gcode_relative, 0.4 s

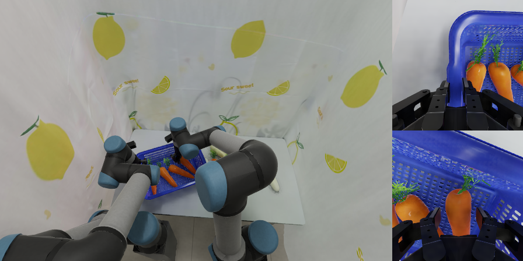R 389 118 48, -10 -7 -99, 69 -72 -2, 53. L 278 331 100, 5 -12 -99, 40 -91 14, 17. Camera -132 32 1089, 57 2 -82, 7 -100 2

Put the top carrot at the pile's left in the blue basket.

T1 G91 G1 X1.3 Y1.1 Z15.3 A0.0 B0.0 C0.0 S53.2
T2 G91 G1 X0.0 Y0.0 Z0.0 A0.0 B0.0 C0.0 S0.0
